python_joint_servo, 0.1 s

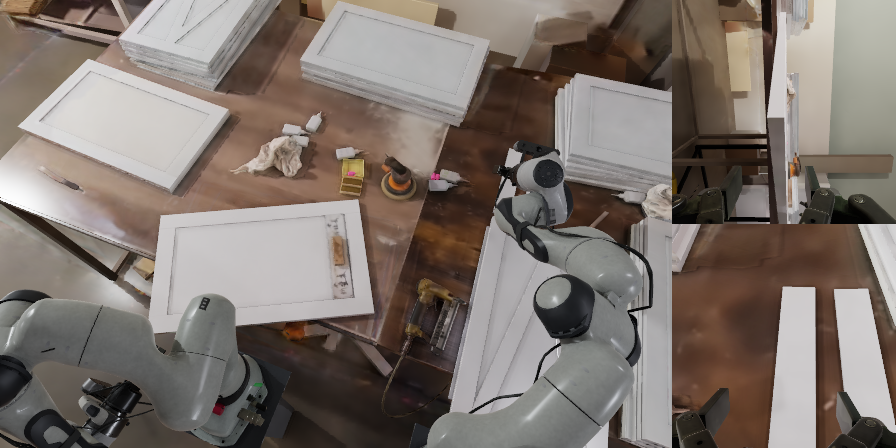R joints -25 65 34 -71 -59 157 31, 881 -282 92, 58 1 -82, 2 -100 0, 88. L joints 104 61 26 -122 -55 72 103, -3 542 7, 100 -10 0, 0 0 100, 56. Camera -43 -15 1203, 44 17 -88, 36 -93 0
right.servo_j([-0.432, 1.127, 0.594, -1.237, -1.022, 2.740, 0.537])
right.gripper.move(0.088)
left.servo_j([1.809, 1.072, 0.455, -2.130, -0.956, 1.253, 1.801])
left.gripper.move(0.056)

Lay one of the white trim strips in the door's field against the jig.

right.servo_j([-0.377, 1.302, 0.594, -1.020, -0.998, 2.710, 0.461])
left.gripper.move(0.055)
